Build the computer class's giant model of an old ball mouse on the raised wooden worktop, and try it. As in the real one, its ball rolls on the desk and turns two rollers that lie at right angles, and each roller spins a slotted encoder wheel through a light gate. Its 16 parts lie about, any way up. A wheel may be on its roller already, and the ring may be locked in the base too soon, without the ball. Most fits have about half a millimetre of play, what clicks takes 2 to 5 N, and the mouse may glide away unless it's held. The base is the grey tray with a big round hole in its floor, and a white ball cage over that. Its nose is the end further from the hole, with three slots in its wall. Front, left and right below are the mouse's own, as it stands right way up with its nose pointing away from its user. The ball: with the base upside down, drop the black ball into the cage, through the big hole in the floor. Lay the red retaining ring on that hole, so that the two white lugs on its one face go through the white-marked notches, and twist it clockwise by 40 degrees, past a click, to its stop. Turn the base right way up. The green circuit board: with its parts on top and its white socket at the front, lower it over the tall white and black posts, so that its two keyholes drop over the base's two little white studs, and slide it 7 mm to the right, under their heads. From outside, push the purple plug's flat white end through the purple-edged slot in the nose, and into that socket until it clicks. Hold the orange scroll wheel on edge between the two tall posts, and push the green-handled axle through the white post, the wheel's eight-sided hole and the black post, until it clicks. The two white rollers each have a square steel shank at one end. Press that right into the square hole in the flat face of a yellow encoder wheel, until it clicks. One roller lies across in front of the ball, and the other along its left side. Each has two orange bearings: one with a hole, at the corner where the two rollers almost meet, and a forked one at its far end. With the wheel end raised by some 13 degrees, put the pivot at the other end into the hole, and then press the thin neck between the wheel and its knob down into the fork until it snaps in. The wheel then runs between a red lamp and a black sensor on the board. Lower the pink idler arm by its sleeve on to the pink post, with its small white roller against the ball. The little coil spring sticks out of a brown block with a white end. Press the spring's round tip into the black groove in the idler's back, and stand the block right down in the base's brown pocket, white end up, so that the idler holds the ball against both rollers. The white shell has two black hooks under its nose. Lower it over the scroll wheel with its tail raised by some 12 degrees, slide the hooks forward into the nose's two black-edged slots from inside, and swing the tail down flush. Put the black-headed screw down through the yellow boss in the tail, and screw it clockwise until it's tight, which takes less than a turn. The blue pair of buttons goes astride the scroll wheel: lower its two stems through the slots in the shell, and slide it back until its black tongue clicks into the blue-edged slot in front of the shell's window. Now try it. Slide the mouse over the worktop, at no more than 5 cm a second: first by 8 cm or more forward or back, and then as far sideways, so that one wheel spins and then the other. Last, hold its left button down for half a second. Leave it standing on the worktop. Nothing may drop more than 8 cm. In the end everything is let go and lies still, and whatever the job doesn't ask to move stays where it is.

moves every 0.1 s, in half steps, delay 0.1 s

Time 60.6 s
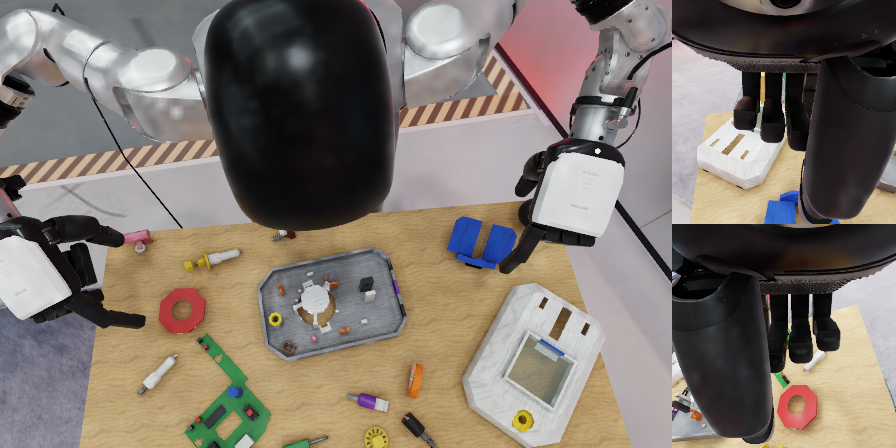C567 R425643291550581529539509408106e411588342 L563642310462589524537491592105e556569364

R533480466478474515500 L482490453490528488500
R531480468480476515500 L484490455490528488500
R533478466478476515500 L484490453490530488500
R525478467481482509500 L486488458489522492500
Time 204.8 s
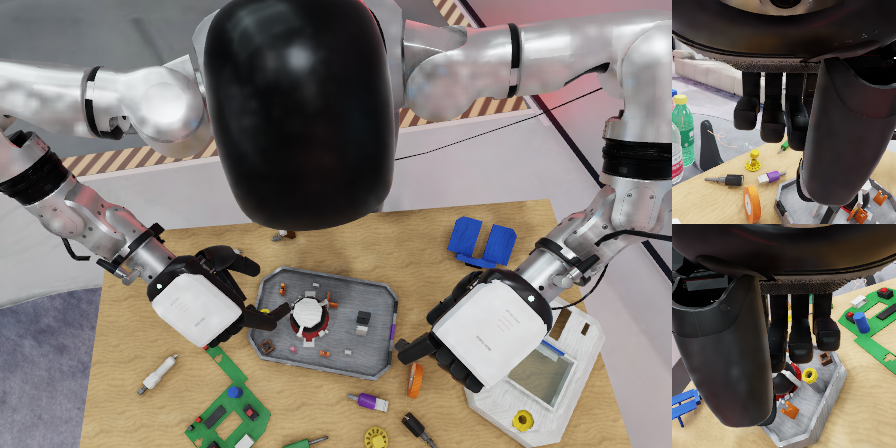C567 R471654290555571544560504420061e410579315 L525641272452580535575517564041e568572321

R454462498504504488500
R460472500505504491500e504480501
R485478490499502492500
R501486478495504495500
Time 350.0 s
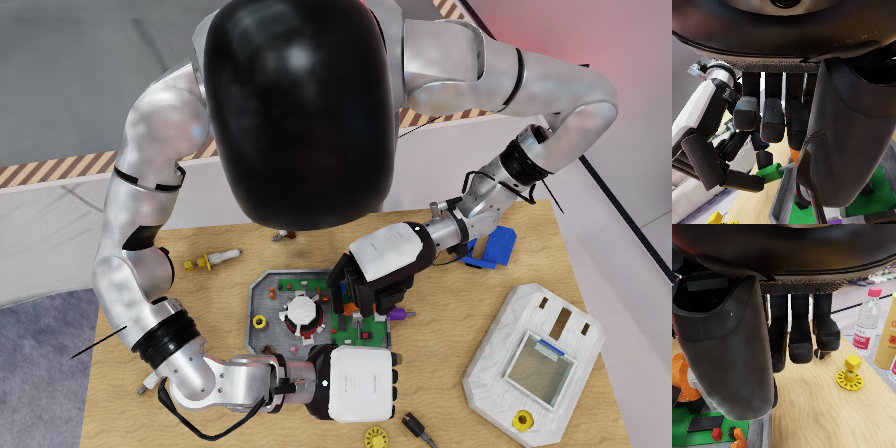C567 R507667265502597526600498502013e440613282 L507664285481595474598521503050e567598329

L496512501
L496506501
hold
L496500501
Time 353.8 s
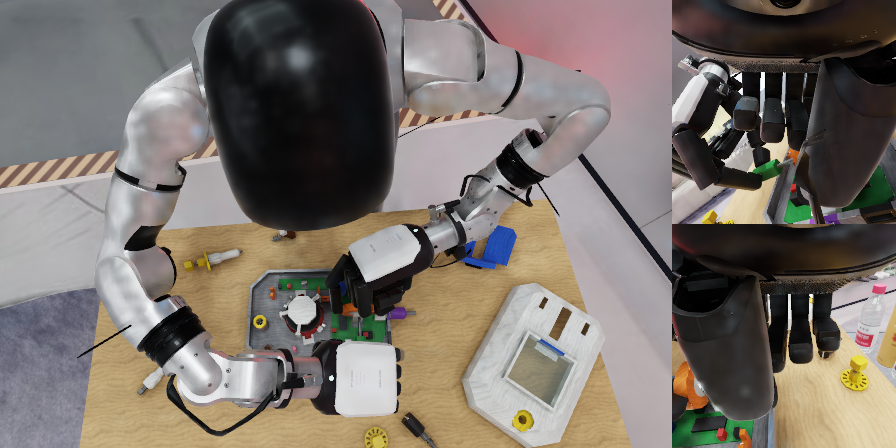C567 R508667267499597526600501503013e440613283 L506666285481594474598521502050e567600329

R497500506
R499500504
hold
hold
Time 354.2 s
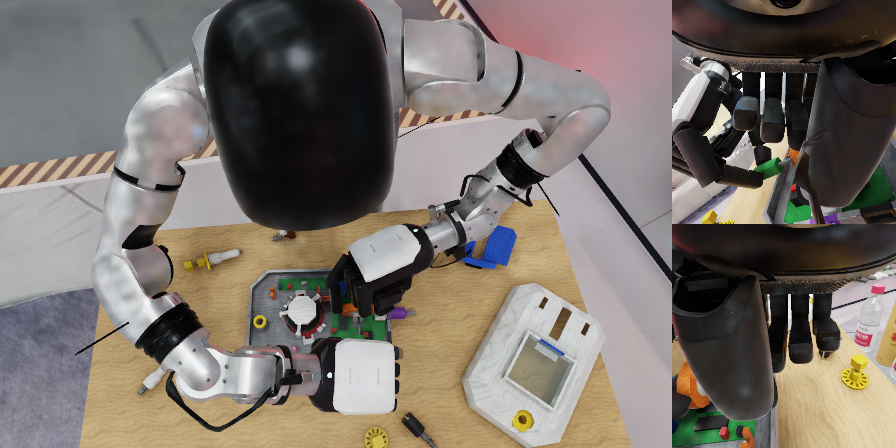C567 R507667267499597525600501502013e439613283 L506666285481594474598521502050e567600329

hold
L502500500
L504500503
R499500504 L502500502
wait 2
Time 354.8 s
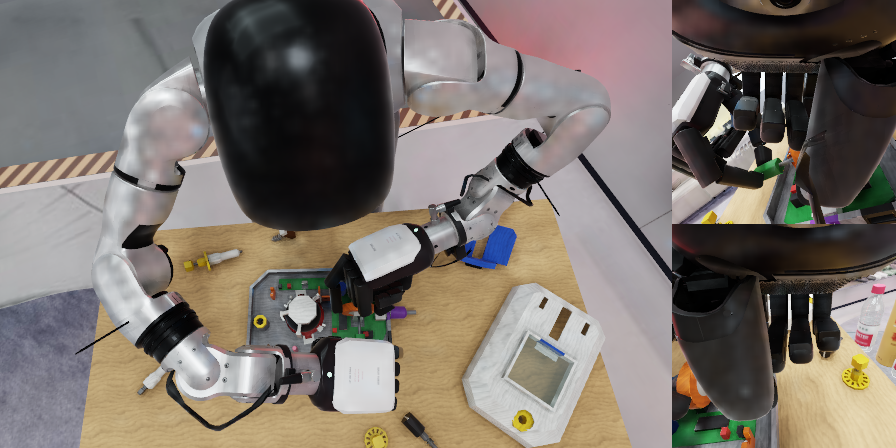C567 R508667268499597526600500502013e439614283 L506666285480594473598521502050e567600329

R500500502 L502502500
R499502504500500502493 L504504501
L504504501
L504502501
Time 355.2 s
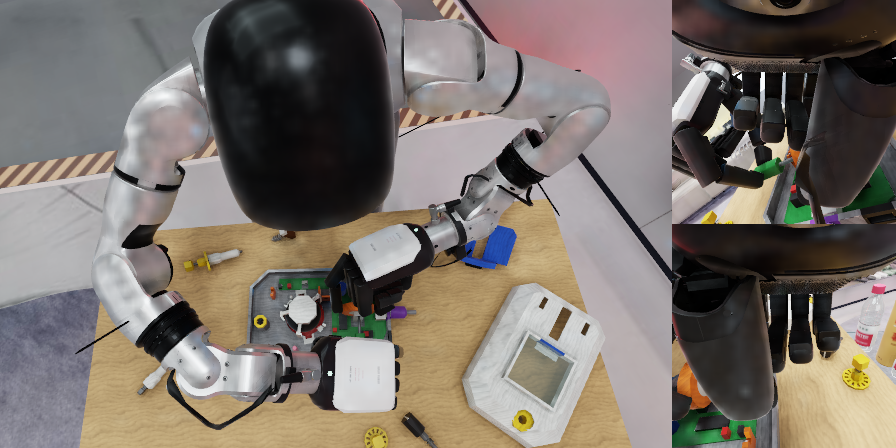C567 R508667268499597526600501502013e439614283 L506666286480594473598521502050e567600329

R498500500 L504498501
R500500498 L502498500
R500500500500500502493 L500496500
L498498500
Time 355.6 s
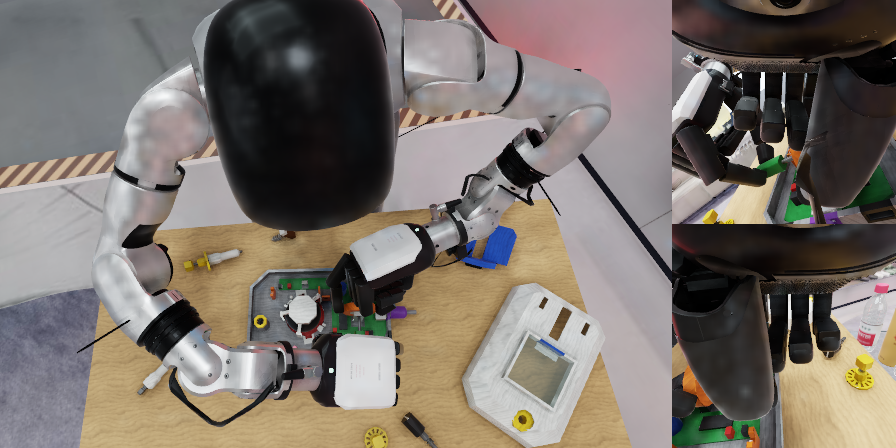C567 R508667269499597526600501502013e439614284 L507666286480594473598521502050e567600329

L498500500
R500500500
L500504500
R500500502500498502493 L500502500
hold
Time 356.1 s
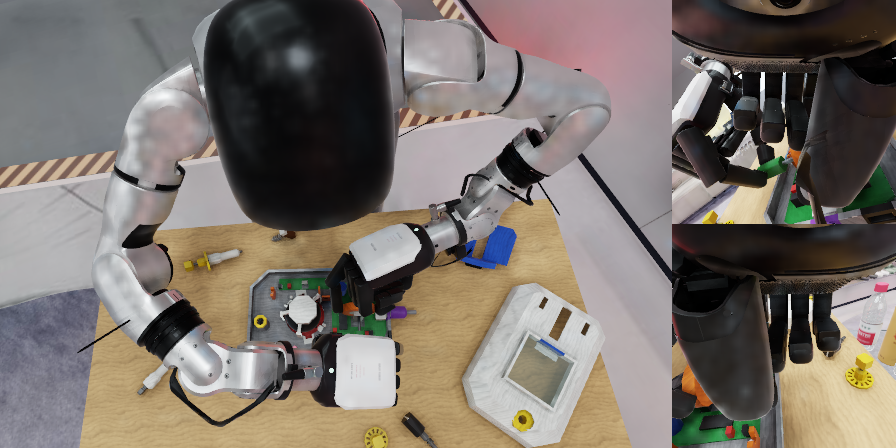C567 R508667269498597526600501502013e439614284 L506666286480594473598521502050e567600329

R501500506
R501502508
R500500512
R500502514
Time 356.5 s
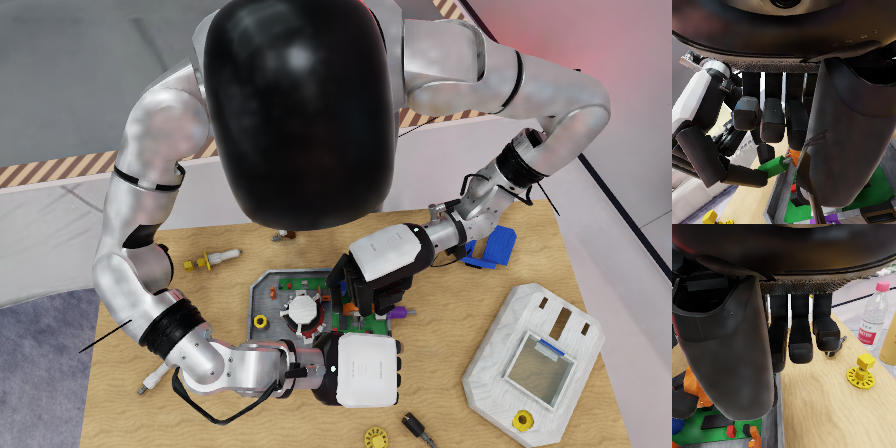C567 R508667269497597525600502502013e439614284 L507666285480594473598521502050e567600329

R500500514
R502502512
R502502512
R500502512
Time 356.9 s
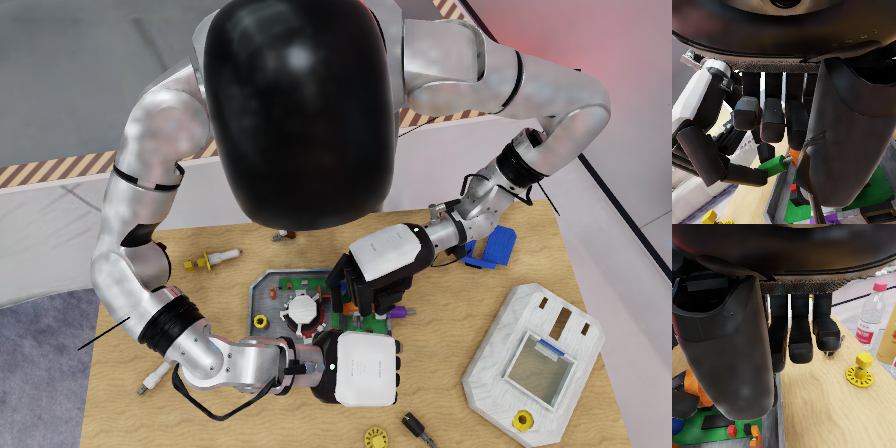C567 R507667269497597525600503501013e438614284 L507666286480594473598521502050e567600329

R501502510
R501502510
R501502510
R499502508
R499502508
R499502508
R499502506
R499502506
R499502506
R499502504
R499502504
R499502504
R499502504
R499502504
R499502504
R499502504
hold
R499500504
R499500506
R499500508 L500500498
R501500510 L501498496
R500500514 L501498496
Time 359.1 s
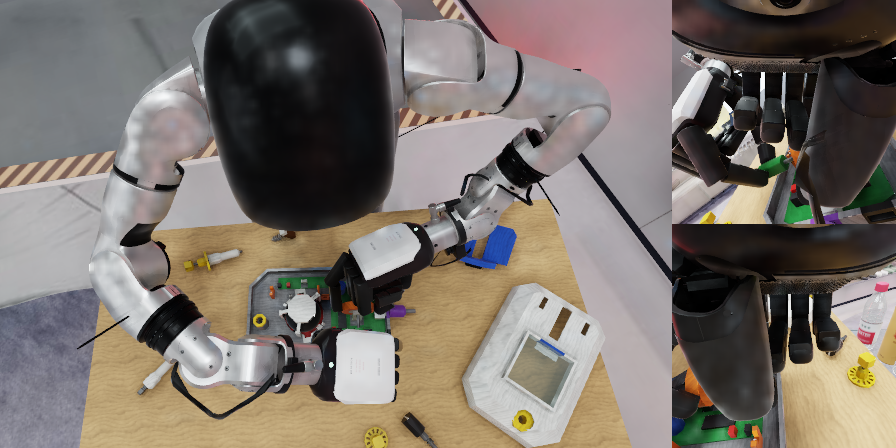C567 R507667270497597525600502502013e438614285 L506666286480594474598521501051e567600329

R500500514 L501498496
R501500508 L501498494
R501498506 L501498494498500500490
R501498508 L501498492
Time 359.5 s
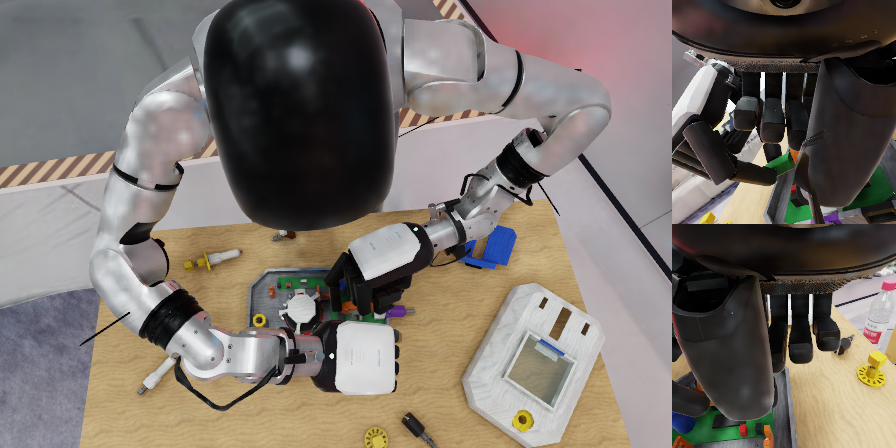C567 R507667273497597526600502503013e437615286 L506666286480594474598521501051e567600329

R501500510502500498493 L501498492
R500500514 L501496490496498501490
R502500514 L503496490
R502500514 L503496490
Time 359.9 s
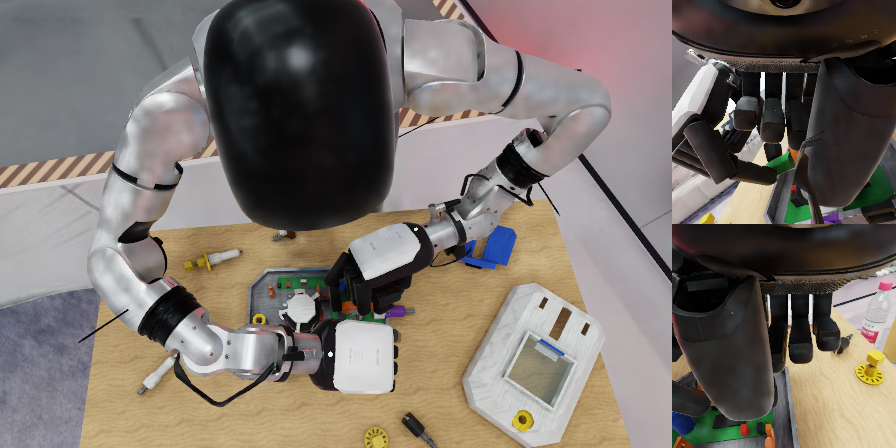C567 R507667273498597525600502501013e436615286 L506666286480594474598521501051e567600329

R502500512 L503496490
R503500510 L503498492
R503500510 L503498490
R503500510 L503498490
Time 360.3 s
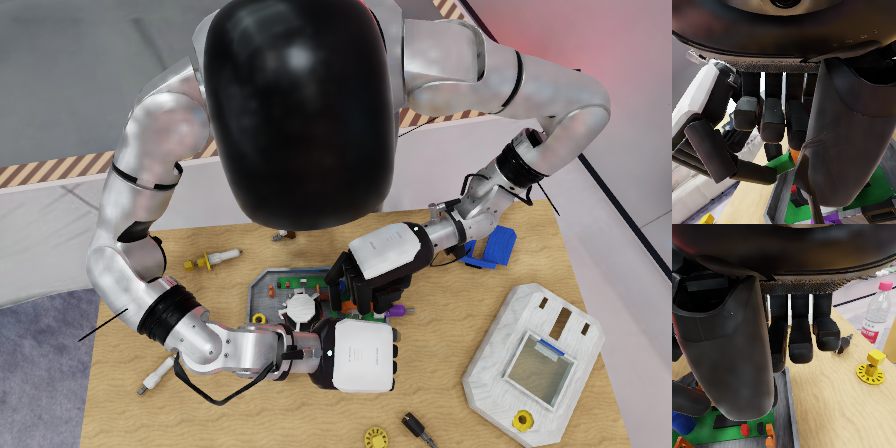C567 R507667273498597525600502501013e436615286 L506666286479594474598522501051e567600329

R503500510 L503498490
R503500510 L503498492
R503500510 L503498490
R503500510 L503498490
R503500510 L503498492
R503500508 L503498492
R503500508 L503498492
R503500510 L503498492
R503500508 L503498492
R503500508 L503498492
R503500508 L503498492
R502500512 L502496488
R502502516504496499493 L502494484494498499490
R502502516 L502494486
R502502516 L502494486
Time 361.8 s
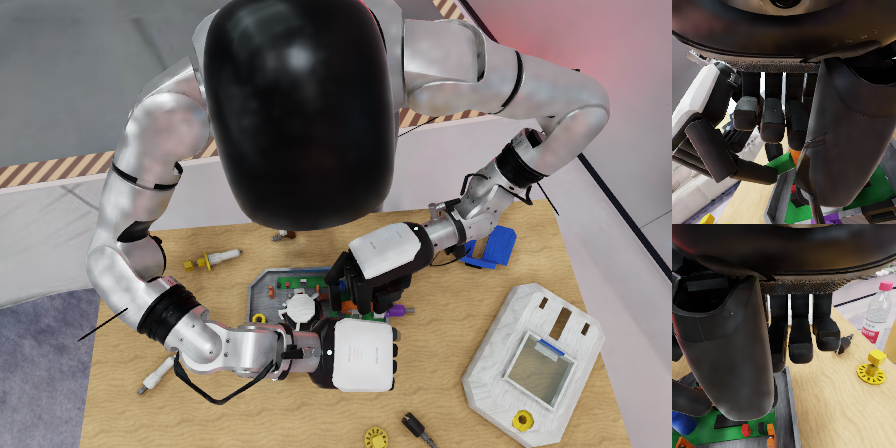C567 R507667274498597525600502501013e436615287 L506666286479594473598522501051e566600329

R502502514 L502494486
R502502514 L502494486
R502502516 L502494486
R502502514 L502494486
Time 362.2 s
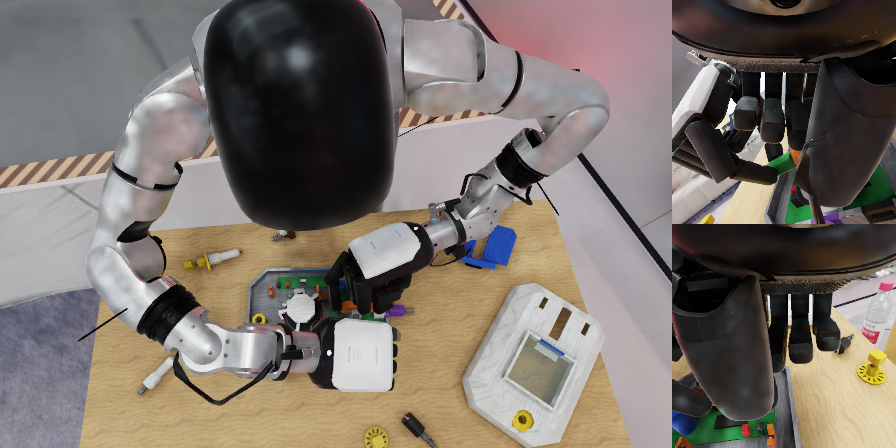C567 R507667274498597526600501501013e436615287 L506666286479594473598521500051e566600329

R502502514 L502494486
R502502514 L502494486
R502502514 L502494486
R502502514 L502494486
R502502514 L502494486
R502502514 L502494486
R502502514 L502494486
R502502514 L502494486
R502502514 L502494486
R502502514 L502494486
R502502514 L502494486
R502502514 L502494486
R503502510 L503494490
R501502504 L503494496
R501502506502496500514 L503494496496498501514
R501502506 L501494494
R499502504 L501494494498498502496
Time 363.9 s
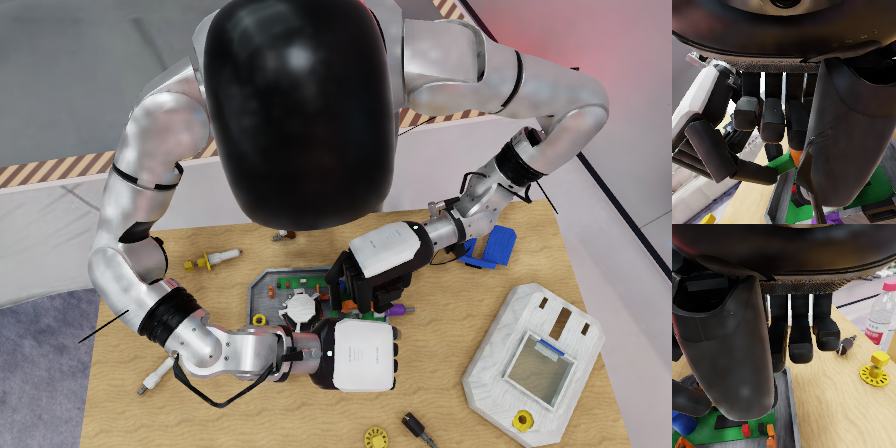C567 R507667274498596527600501503014e436615286 L506666286480594472598521501051e566600330

R502500498500502500492 L499494496498500502491
R505492478498508500492 L495496505
R504492474496510499500 L493496505
R503494476496508499500 L493496507
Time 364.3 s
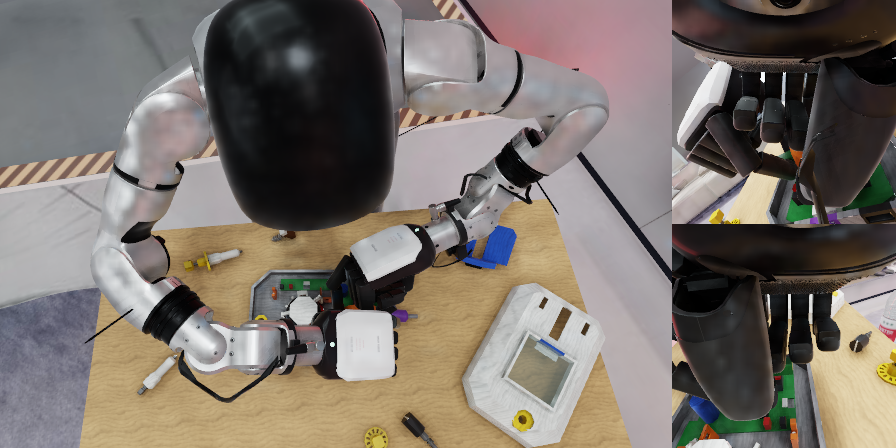C567 R507668278496596529600502507015e437616287 L507666284481594470598520502051e566600330

R503494478496506497500 L493498507
R502496484 L495498507
R500496486498504500512 L495500509502502502511
R502496488498502500512 L495500507502502500511
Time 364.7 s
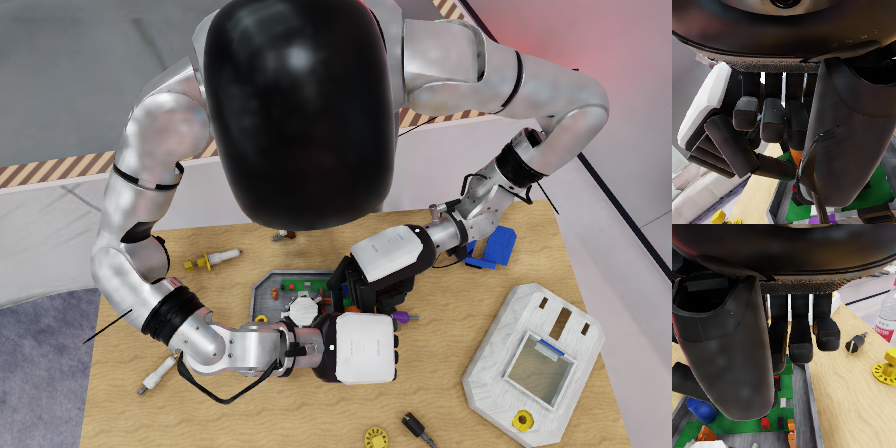C567 R507668277497596528600501505015e437616287 L507665284481593470598521503051e566600330

R501498492498502500505 L495502507
L497500504
R499502508
R499502508
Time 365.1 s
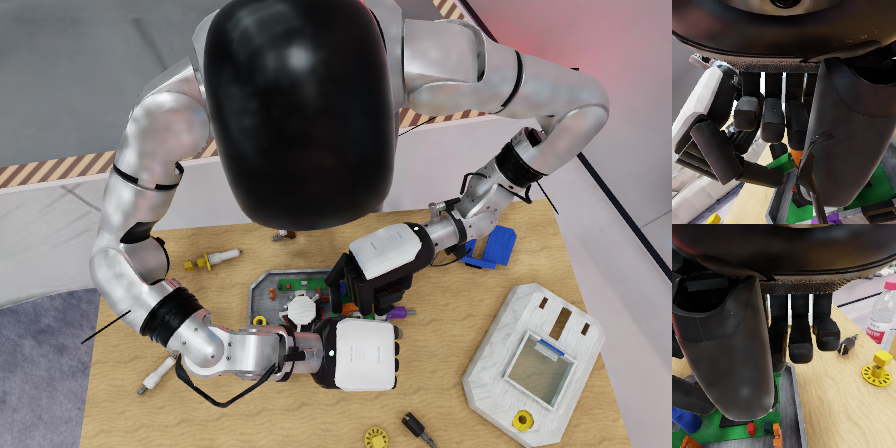C567 R507667274498596527600501503016e437615286 L506665285480594471598522502052e566600330

R499502508502498500515 L502500498500500500514
R499502506502498500515 L502500498500500500514
R499500504500498500510 L502502498500500500510
R500500502500500500506 L505504497500498498506
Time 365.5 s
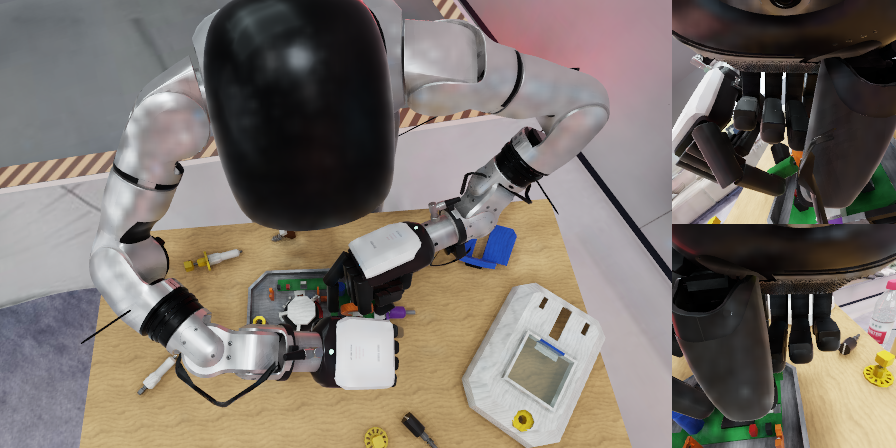C567 R507667275498596527600501504025e436616286 L506665285479593471597522501059e566600330

R500500502500500500505 L504504499500498498505
R500500500500500500505 L504504499500498498505
R500492498500500500505 L504494503500498498505
R501484496500500500505 L505486505500500500505
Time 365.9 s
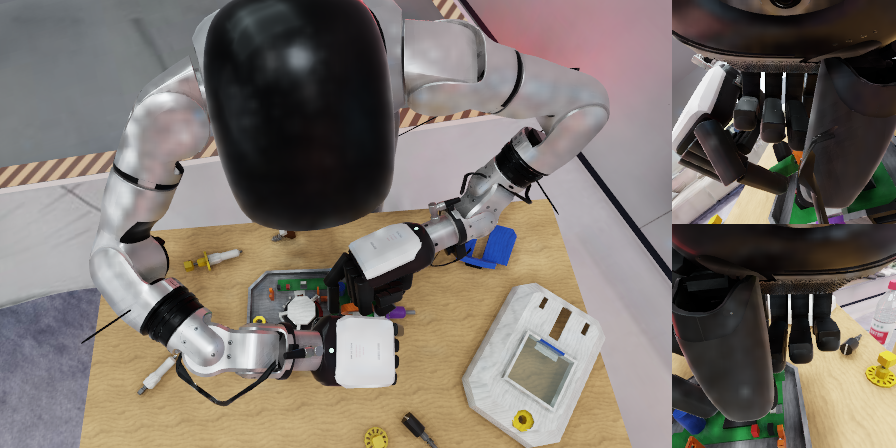C567 R507667275498596527600501504026e436615286 L506665285480593471598522502059e567600330

R501468494 L505474509500500500505
R501456490 L503468508500500502505
R501466492 L501468508500500502505
R503480496 L501474504500500502505
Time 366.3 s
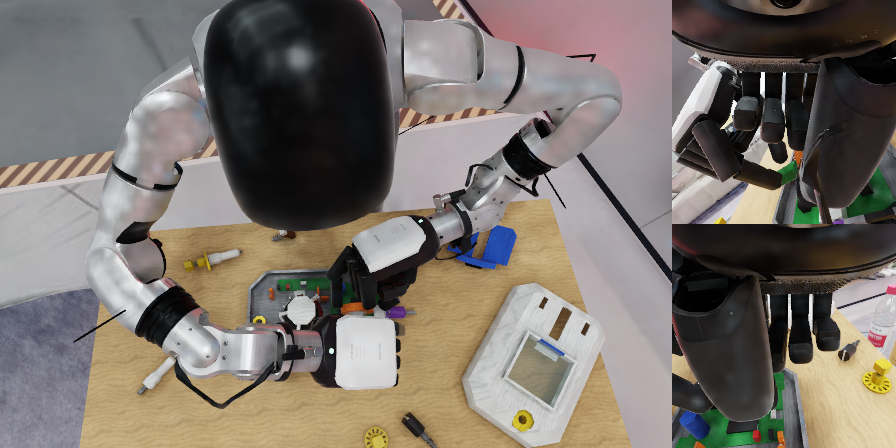C567 R507663275498596527600501504026e436614286 L508661287480594471598521501059e568596330

R500492498 L501480504500500502505
R501496496 L501482504500500500505
R501496496 L501480504500500500505
R501498496 L501480504500500502505
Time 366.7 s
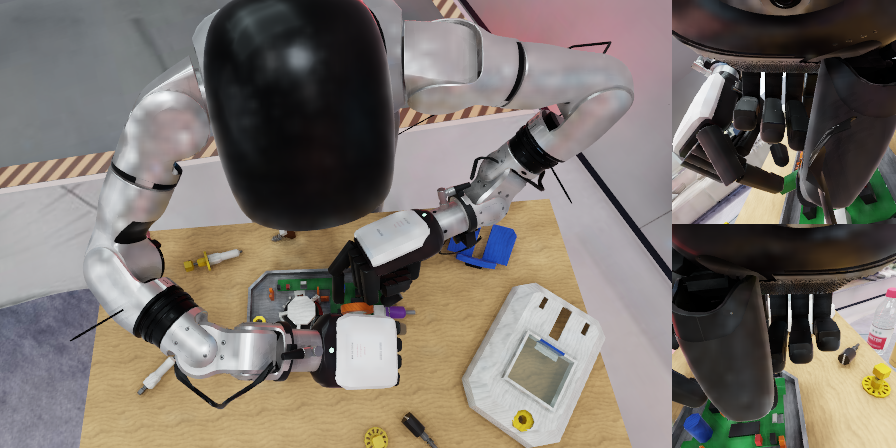C567 R507662275498596528600501504026e436614285 L508658288480594471598521501059e569593330

R501498496 L501486504500498502505
R501498496 L500492502500498502505
L498496502500500500505
L500498502500500500505
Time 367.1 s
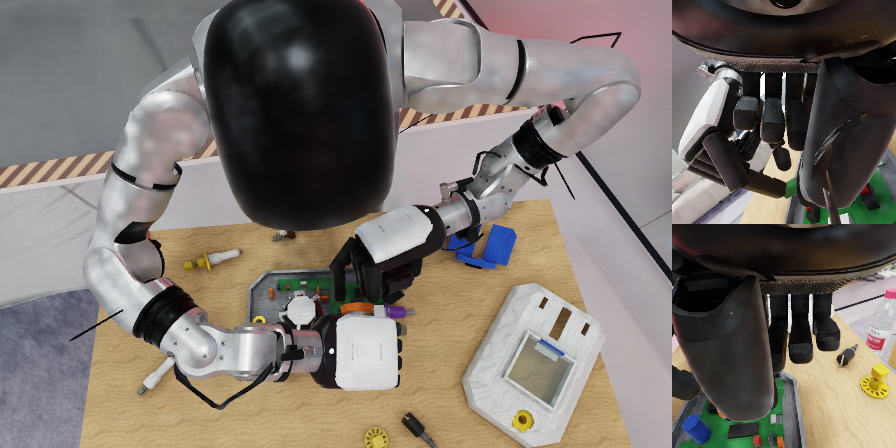C567 R508661274498596527600501504026e436614285 L509656288480593471598522502059e569591330

L500498502500500500505
L500500500500500500505
L500500500500500500505
L500500500500500500505
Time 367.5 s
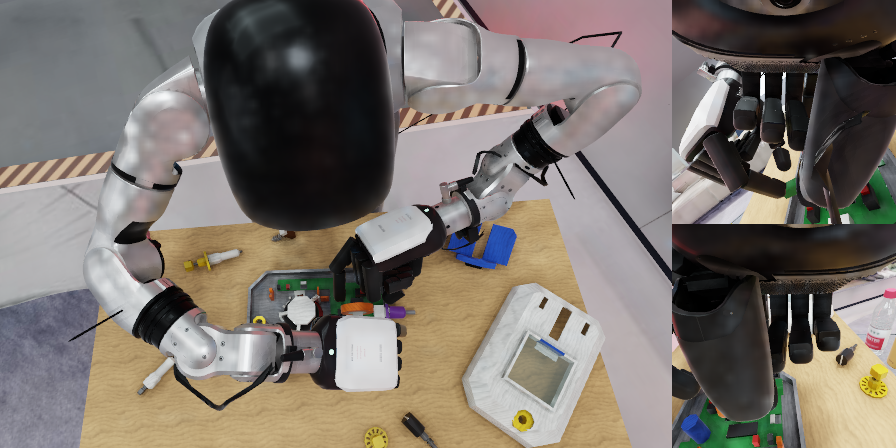C567 R507661274498596527600501504026e435614286 L509656288480593471598522502059e569591330

L500500500500500500505
R473488502502506500500 L503502508507492507505
R445476504504510503500 L508504515514482516505
R445474506504510501500 L506502515512480518505
R445480506504512501500 L508504513512478518508
R437490505502514500500 L510506514514476518508
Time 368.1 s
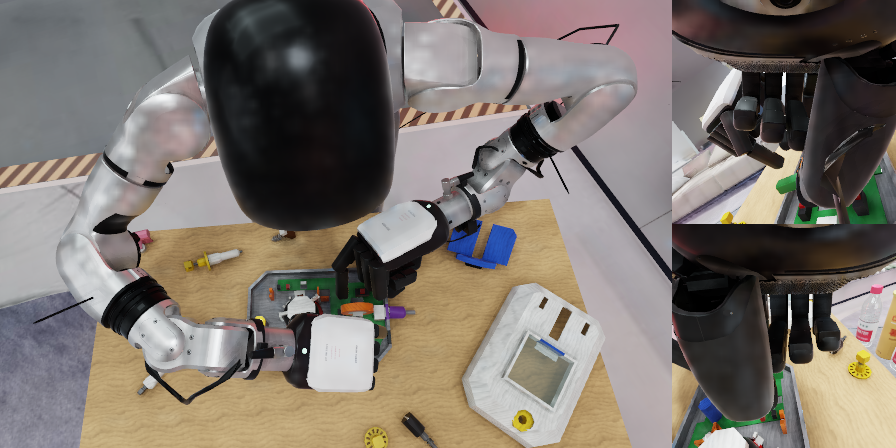C567 R499659274498596529600503499027e428611288 L509656290475593474595529512060e569592332

R439496500500514502500 L510506512514480516506
R472494498498508498500 L513508510516476518509
R496494501 L513510510517472521509
L515512510519466523512
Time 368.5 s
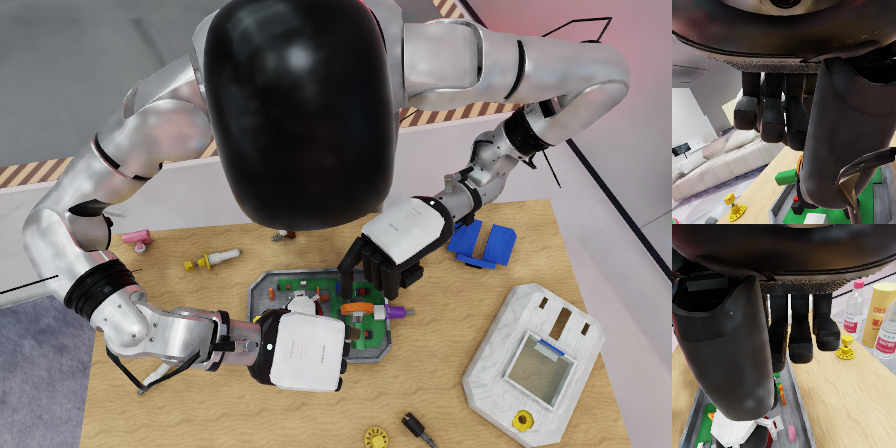C567 R491658274499596529600503492027e422607292 L511657291469592478589537528065e568593334

R495502503 L517512506519466523510
R496504501 L518510502519464523512
R496504501 L516510498521464523510
R498502502 L514510498521464523511
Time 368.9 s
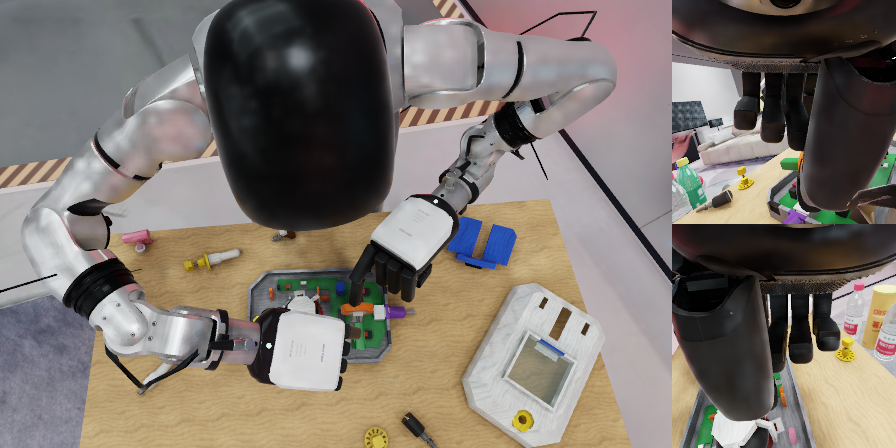C567 R491657275500596529600503492027e421607293 L514658291461590480575543550074e567596338

L511508495519466523509
L509510493519466523512
L509510491519466525510
L508510489521466525511
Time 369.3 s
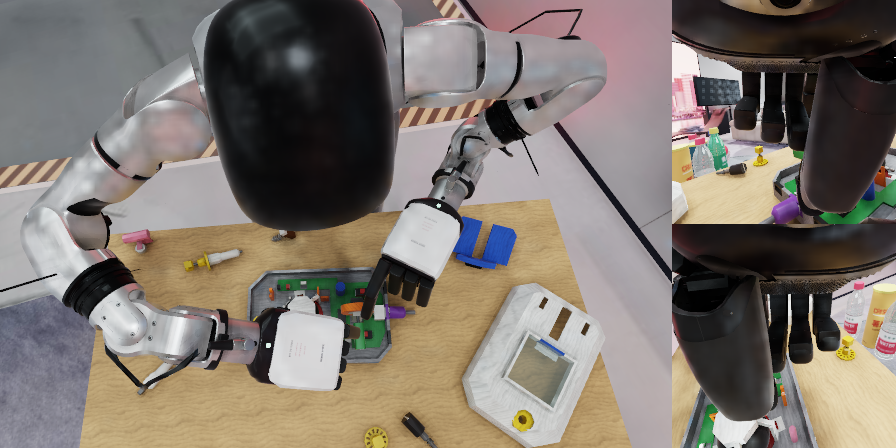C567 R491658275500596529600503492027e421607293 L517660290454587482556545570083e566597340

L506512489521464525508
L504512486523466523506
L502514486523466523500
L500514484525468522500
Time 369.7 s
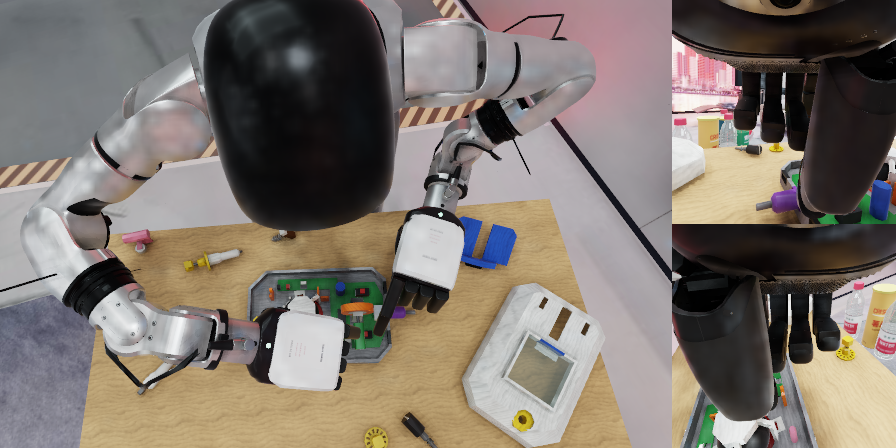C567 R491657275500596529600503492027e421607293 L519662287446582481533541585089e565600342

L496516483525466522500
L494516483527470520500
L489516480527470520500
L485512480526476516500
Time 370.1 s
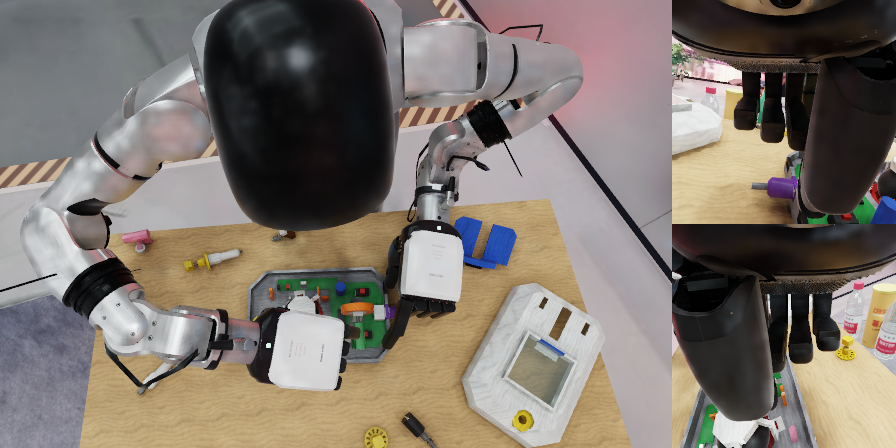C567 R491658275500596529600503492027e421607293 L518666284440578483511529595089e563603343

L480512485523482511500
L483510490519488507500
L485508494516492504500
L484506496514494504500
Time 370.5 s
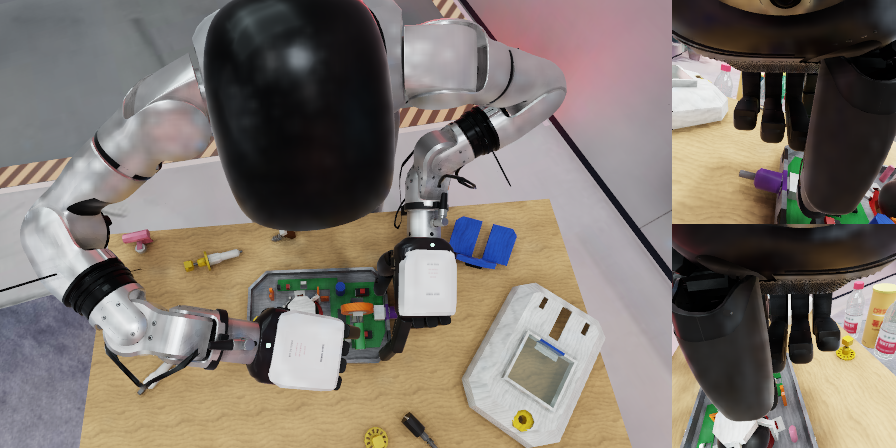C567 R491658275500596529600503492027e421607293 L516668282436576487499515599089e560608342

L482504496512496504500
L480504497512496504500
L484502498510498501500
L490500499
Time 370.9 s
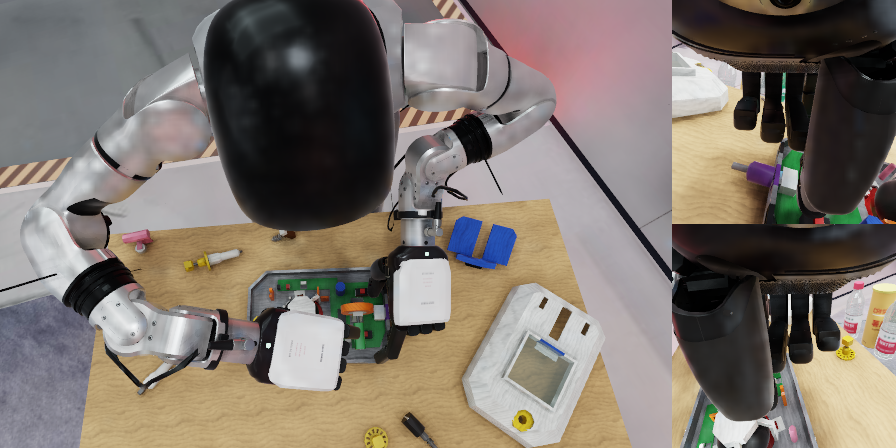C567 R491658275500596529600503492027e421607293 L513669281436576492495507600089e559611340

L494498499
L492496499
L492494497
L492494497
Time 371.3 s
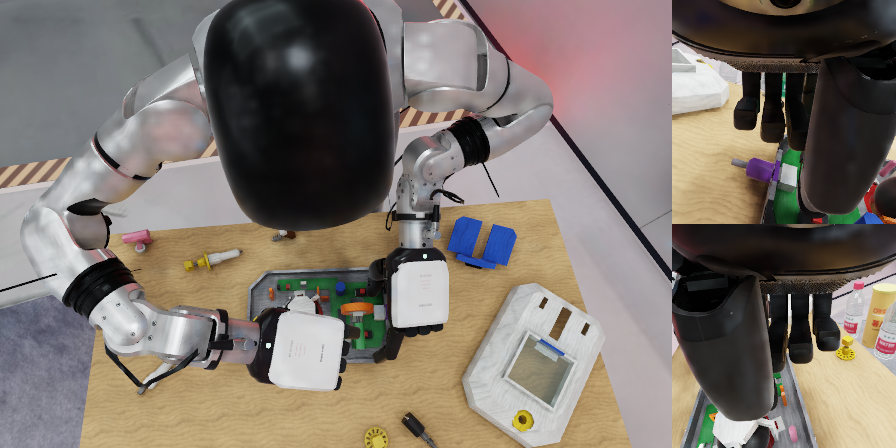C567 R491658275500596529600503492027e421607293 L513670282436576493495504600089e558612340

L495492493
L497494495
L498498498
hold
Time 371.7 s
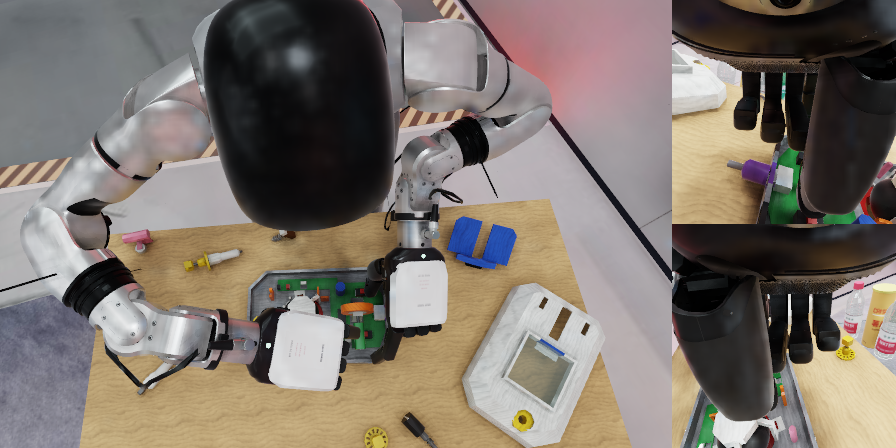C567 R491658275500596529600503492027e421607293 L512669281436576493495506600089e558612340

hold
hold
hold
L490500499
L480500497
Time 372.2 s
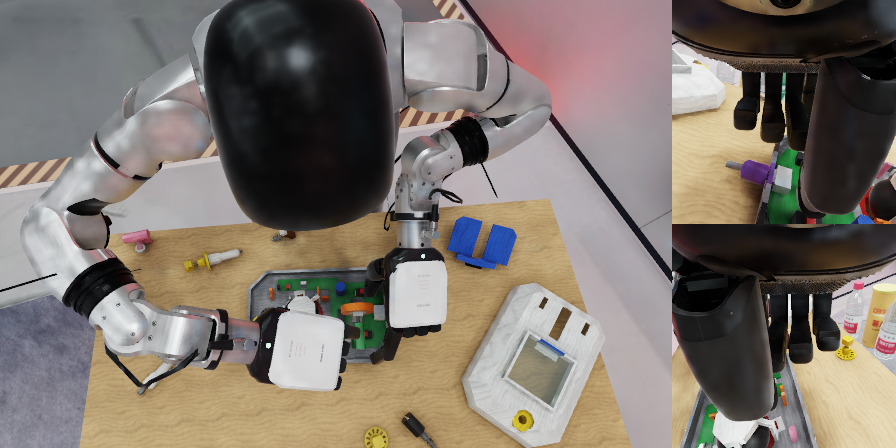C567 R491657275500596529600503492027e421607293 L512669281435576493495506600089e558613339

L478500497
L484502502
L486502502
L484502502
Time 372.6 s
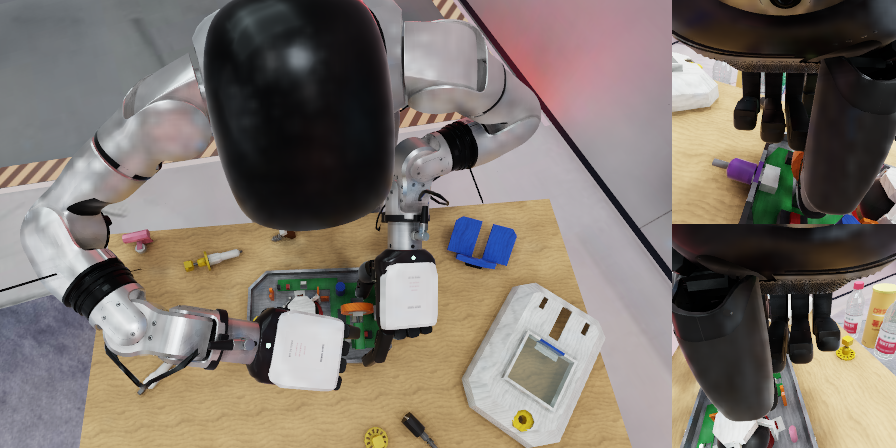C567 R491657275500596529600503492027e421607293 L508669280435576492495506600089e555616338

L486502500
L492502501
hold
L500502502500502498486
